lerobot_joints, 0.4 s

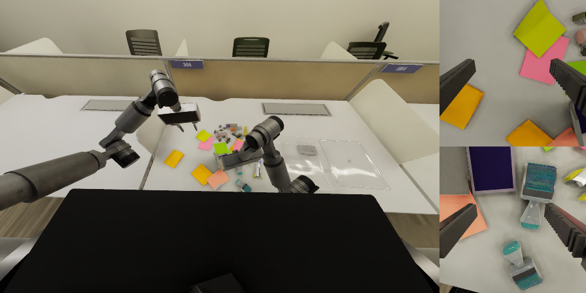R joints 135 -107 -120 -94 9 130 22, 391 -72 67, 18 5 -98, 31 -95 1, 62. L joints -139 -92 142 -93 -32 114 -67, 570 169 135, 20 -6 -98, 8 -99 8, 68. Torso joints 648. Base. Head 0 58. Camera 145 0 637, 54 1 -84, 2 -100 0
{"right_j1.pos": 134.6, "right_j2.pos": -107.1, "right_j3.pos": -120.4, "right_j4.pos": -94.3, "right_j5.pos": 8.8, "right_j6.pos": 129.9, "right_j7.pos": 22.4, "right_grip.pos": 68, "left_j1.pos": -138.6, "left_j2.pos": -92.4, "left_j3.pos": 141.5, "left_j4.pos": -93.5, "left_j5.pos": -32.0, "left_j6.pos": 113.7, "left_j7.pos": -66.8, "left_grip.pos": 74, "t1.pos": 648.5, "forward.pos": 0.0, "left.pos": 0.0, "turn_left.pos": 0.0, "pan.pos": 0.0, "tilt.pos": 57.9}

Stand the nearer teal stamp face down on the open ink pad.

{"right_j1.pos": 134.6, "right_j2.pos": -107.1, "right_j3.pos": -120.4, "right_j4.pos": -94.3, "right_j5.pos": 8.8, "right_j6.pos": 129.9, "right_j7.pos": 22.4, "right_grip.pos": 67, "left_j1.pos": -142.9, "left_j2.pos": -83.9, "left_j3.pos": 142.3, "left_j4.pos": -96.6, "left_j5.pos": -31.6, "left_j6.pos": 111.0, "left_j7.pos": -58.0, "left_grip.pos": 74, "t1.pos": 648.5, "forward.pos": 0.0, "left.pos": 0.0, "turn_left.pos": 0.0, "pan.pos": 0.0, "tilt.pos": 57.8}
